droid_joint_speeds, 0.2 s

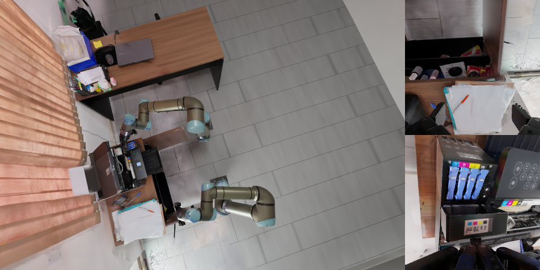R joints 75 -83 98 -136 -60 -16, 682 -205 218, 54 38 -75, -26 92 28, 0. L joints 73 -126 113 -103 -82 -14, 375 372 290, 46 3 -89, -1 100 3, 88. Camera 129 156 1727, -5 -19 -98, -97 25 0

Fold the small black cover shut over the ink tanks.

[-0.03, -0.14, 0.17, -0.01, 0.02, -0.03, 1.00, 0.00, 0.00, 0.00, 0.00, 0.00, 0.00, 0.00]
